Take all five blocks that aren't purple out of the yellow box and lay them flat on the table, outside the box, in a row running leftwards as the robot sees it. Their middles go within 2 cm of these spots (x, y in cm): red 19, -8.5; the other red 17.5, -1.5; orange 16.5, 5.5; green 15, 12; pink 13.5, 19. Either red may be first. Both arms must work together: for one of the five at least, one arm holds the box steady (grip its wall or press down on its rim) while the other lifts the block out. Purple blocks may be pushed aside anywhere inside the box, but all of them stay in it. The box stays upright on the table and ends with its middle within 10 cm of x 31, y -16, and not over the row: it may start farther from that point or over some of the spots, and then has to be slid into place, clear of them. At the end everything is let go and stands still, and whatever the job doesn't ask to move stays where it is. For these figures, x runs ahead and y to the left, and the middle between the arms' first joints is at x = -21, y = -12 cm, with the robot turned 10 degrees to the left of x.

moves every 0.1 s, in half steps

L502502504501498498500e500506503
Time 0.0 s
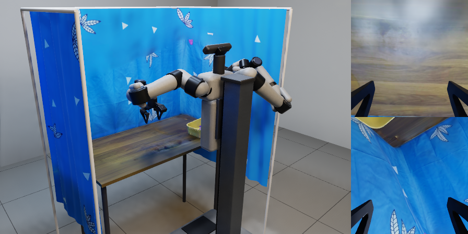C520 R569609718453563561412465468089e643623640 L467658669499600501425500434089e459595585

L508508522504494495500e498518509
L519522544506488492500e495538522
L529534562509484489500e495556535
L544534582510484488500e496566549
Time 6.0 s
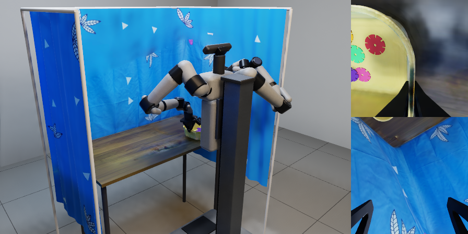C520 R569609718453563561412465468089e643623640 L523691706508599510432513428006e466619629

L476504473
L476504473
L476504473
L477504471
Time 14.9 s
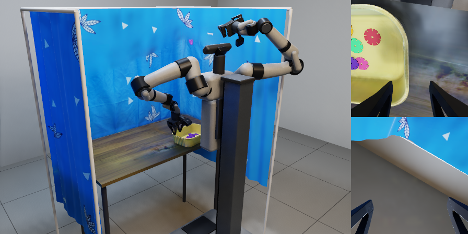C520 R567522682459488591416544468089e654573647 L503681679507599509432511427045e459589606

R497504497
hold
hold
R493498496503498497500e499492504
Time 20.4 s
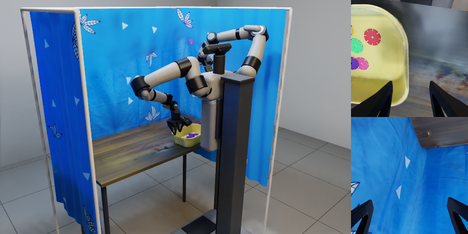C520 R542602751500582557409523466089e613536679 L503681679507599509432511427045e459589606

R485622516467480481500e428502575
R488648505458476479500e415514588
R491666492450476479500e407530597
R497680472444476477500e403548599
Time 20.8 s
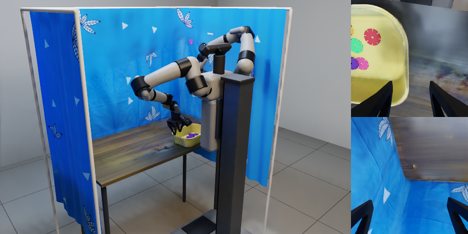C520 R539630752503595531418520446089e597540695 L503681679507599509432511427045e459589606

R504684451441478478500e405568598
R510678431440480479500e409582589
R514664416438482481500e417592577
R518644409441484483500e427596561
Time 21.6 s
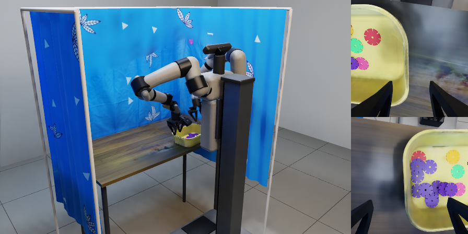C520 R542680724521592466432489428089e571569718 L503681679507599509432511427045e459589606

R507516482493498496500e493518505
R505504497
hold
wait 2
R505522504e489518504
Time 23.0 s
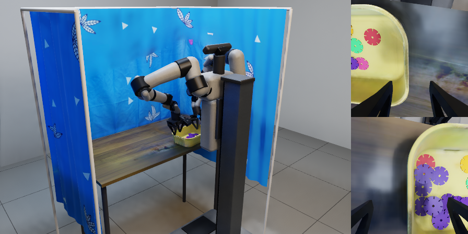C520 R544692723524590464435488425089e564579719 L503681679507599509432511427045e459589606

hold
hold
hold
R500500500500502500495
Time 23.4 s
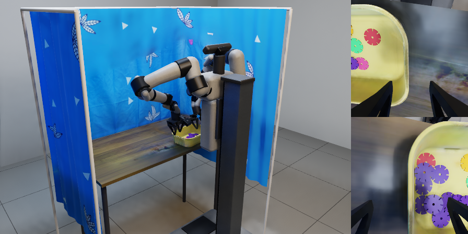C520 R544691723524590464435488425088e564579719 L503681679507599509432511427045e459589606

R500500500500502500495
R501500498500500500490
R500500500500500500490
R503500500498500499490
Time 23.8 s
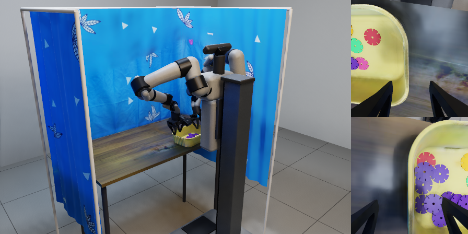C520 R543691724524590465435488425074e564579719 L503681679507599509432511427045e459589606

R501500498498500499490
R500502500500500500490
R501500498500500500490
R501500496498500499490
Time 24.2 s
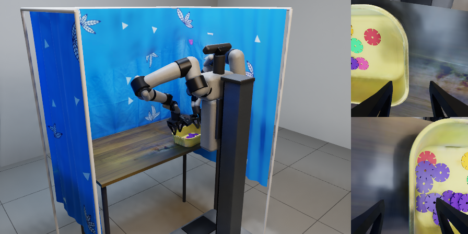C520 R543691724524591465435488425059e564579719 L503681679507599509432511427045e459589606

R503502497498500499490
R501502498500500500490
R500500500500500500490
R500500500500500500490
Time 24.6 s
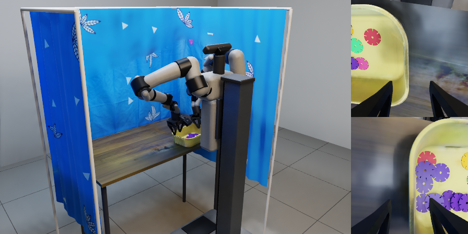C520 R543691724524591465435488425043e564579719 L503681679507599509432511427045e459589606

R500500500500500500490
R500500500500500500490
R500500500500500500490
R500500500500500500490
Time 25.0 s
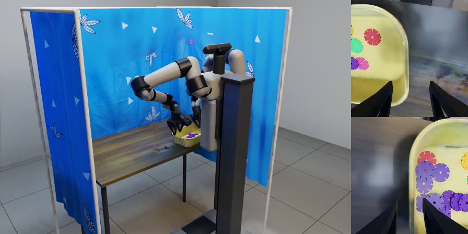C520 R543691724524591465435488425028e564579719 L503681679507599509432511427045e459589606

R500500500500500500490
R500500500500500500490
R500500500500500500490
R500500500500500500491
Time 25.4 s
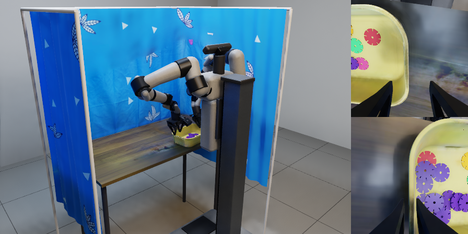C520 R543691724524591465435488425012e564579719 L503681679507599509432511427045e459589606

R500500500500500500493
R500500500500500500495
R500500500500500500495
R500500500500500500495
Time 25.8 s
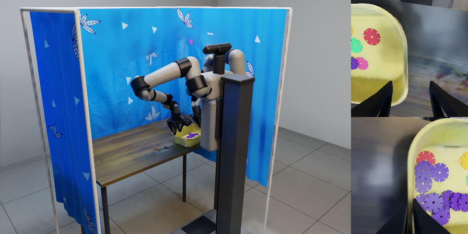C520 R543691724524591465435488425006e564579719 L503681679507599509432511427045e459589607

R500500500500500500495
R500500500500500500505
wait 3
L503502505e499504507
L516506518497506500500e499512530
L532510537495512503500e499522558
L545510552495518506500e503528585
L557506562495522506500e511526600
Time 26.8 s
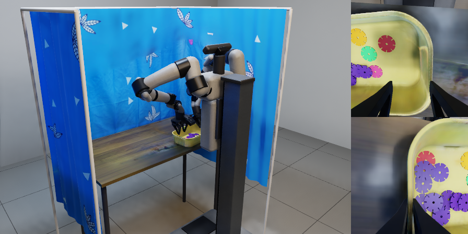C520 R543691724524591465435488425006e564579719 L511683686507600505426509433045e460593617

L566502567495522509500e520522609
L571498565494522511500e528518608
L569494554495522509500e532512596
L554490544498518509500e532506575
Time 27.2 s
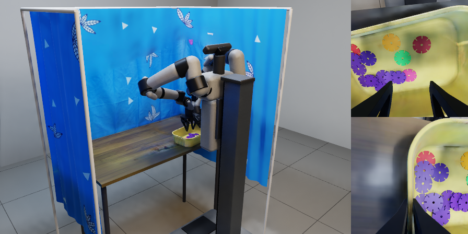C520 R543691724524591465435488425006e564579719 L525683697502600501417502444045e464597636

L534492528499510507500e522500546
L513496513e511498522
L498500506
L490502502
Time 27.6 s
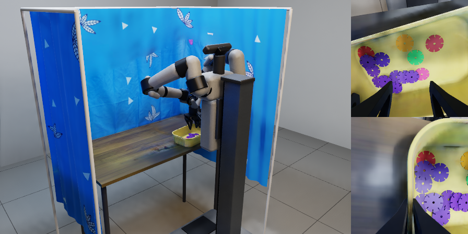C520 R543691724524591465435488425006e564579719 L529682700501600501415502447045e466598641

L490502502
L492500501
L492500501
L494500501
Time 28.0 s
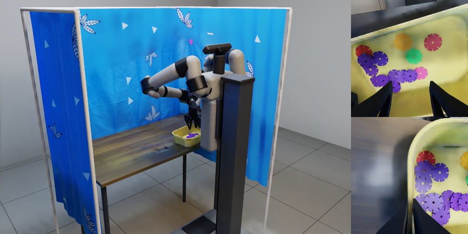C520 R543691724524591465435488425006e564579719 L528682700500600501415501447045e466597641

L496502502
hold
hold
hold
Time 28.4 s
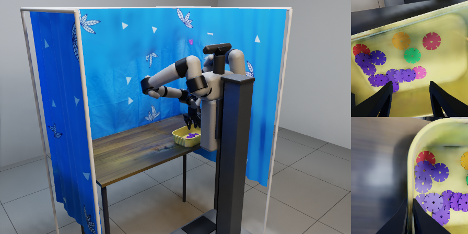C520 R543691724524591465435488425006e564579719 L528683700500600500415500447045e466597641

hold
L503510500500502500508
L500522500500500500508
L500532500501500498505
L502532501
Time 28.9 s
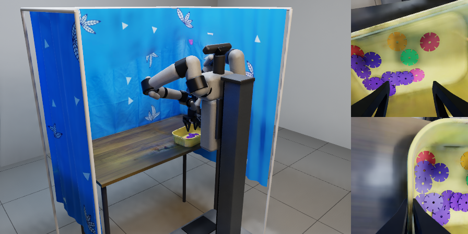C520 R543691724524591465435488425006e564579719 L526686700498600500415498447052e467599641

L504528501
L505524504
L505522504
L506522502
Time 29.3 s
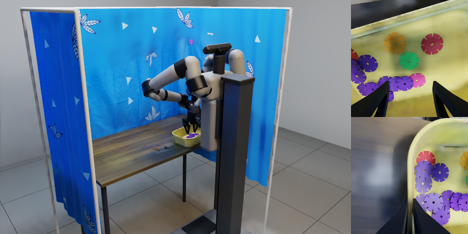C520 R543691724524591465435488425006e564579719 L526691700498600500416498446052e468601642

L507520501
L507518501
L507516501
L507514501
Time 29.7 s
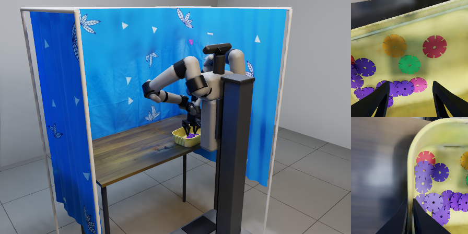C520 R543691724524591465435488425006e564579719 L526694700498600500416498446052e468603642

L506514499
L506514499
L506514499
L507512501
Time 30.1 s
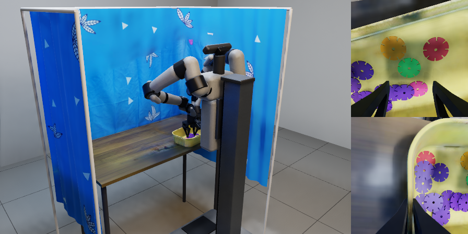C520 R543691724524591465435488425006e564579719 L526696700498600500416498446052e468604643

L507512501
L508514499
L507512498
L507510498
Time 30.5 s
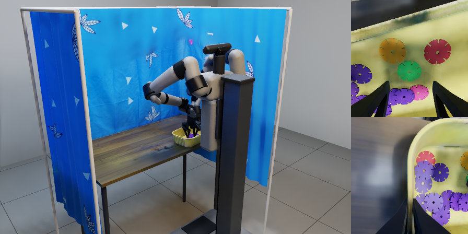C520 R543691724524591465435488425006e564579719 L526697700498600500416498446052e469605643

L507510501
L507514501
L506514499
L507510498
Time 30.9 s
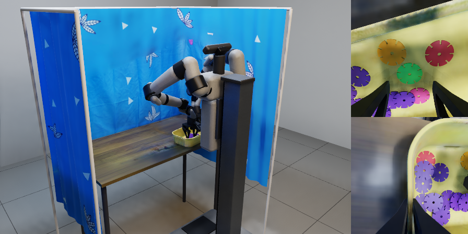C520 R543691724524591465435488425006e564579719 L526699700498600500416498446052e469606643

L506506499
L507504501
L507504501
L507502501
L507502501
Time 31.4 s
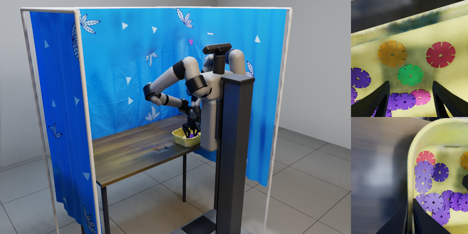C520 R543691724524591465435488425006e564579719 L526699700499600500416499446052e469607643

L506502499
hold
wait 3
L500504500
L500508497
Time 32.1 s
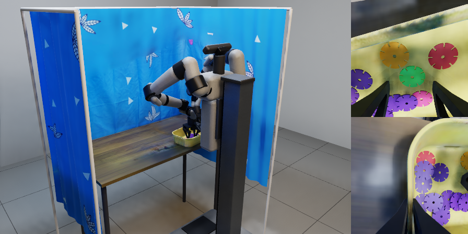C520 R543691724524591465435488425006e564579719 L527700701499600501416500446052e469607643

L500510497
L501510496
L500510500
L501510498
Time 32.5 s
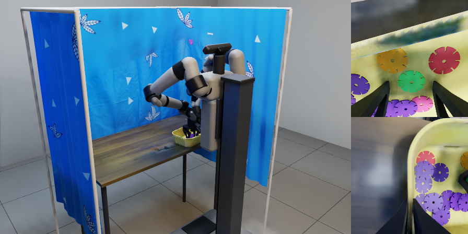C520 R543691724523591465435488425006e564579719 L527702700499600501416500446052e470608643

L500508500
L501508498
L500510497
L498510499
L498508499
L498508499
L500508497
L498508499
L500508497
L500508497
L498508499
L498508496
L500508497
L500508497
L500508497
L500508497
L498506499
L500504497
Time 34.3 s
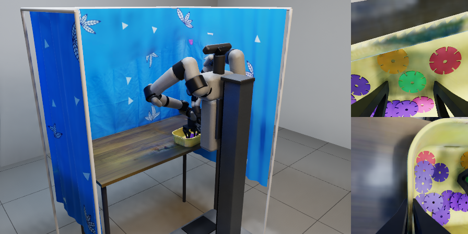C520 R543691724523591465435488425006e564579719 L527702700499600501415500447054e470608643

L500504497499498502470
L500504497499500502470
L501502496498500499482
L501502496498498499495
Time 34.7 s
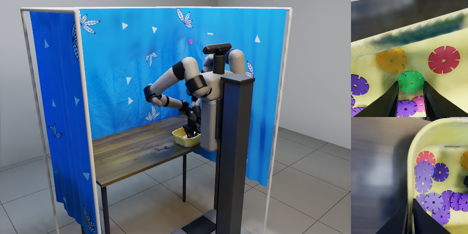C520 R544691724524591465435488425006e565579719 L527702700499600501415499447029e470608643

L501502496498498499495
L501500498500498500495
L500492497500498500505
L501484496
L497474497
L497466500
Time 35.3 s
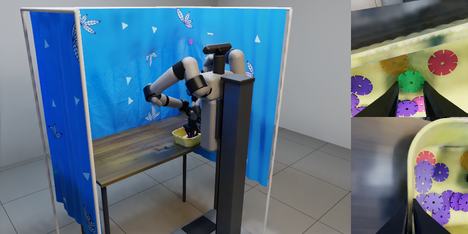C520 R544691724524591465435488425006e565579719 L528700699500600500415500447029e469607643

L493464502
L489466504
L492464504
L492474504
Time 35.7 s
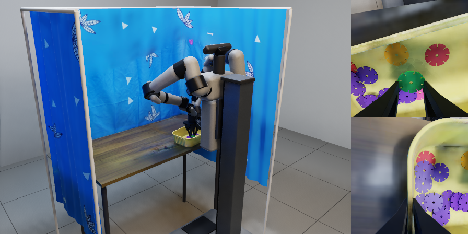C520 R544691724524591465435488425006e565579719 L528694699500600500415500447029e468604642

L492474504
L492470501
L495462503
L493462505
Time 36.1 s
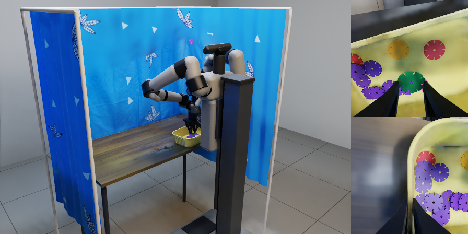C520 R544691724524591465435488425006e565579719 L528689699500600500415500447029e467601641

L492464504
L492464501
L493464499
L493468502
